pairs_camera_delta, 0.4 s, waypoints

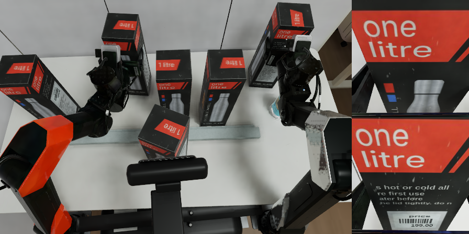R 323 -222 710, 11 -89 45, 99 9 -6, 94. L -150 -195 704, 8 -89 45, 100 6 -5, 94. Camera 790, -2 -41 -91

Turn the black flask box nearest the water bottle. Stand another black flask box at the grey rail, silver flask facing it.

R: position x=+0 y=-11 z=+6 rotation rx=-0.4 ry=+0.0 rz=-0.1 grip=-20 | L: position x=+2 y=-8 z=+7 rotation rx=-0.2 ry=+0.0 rz=+0.3 grip=-19
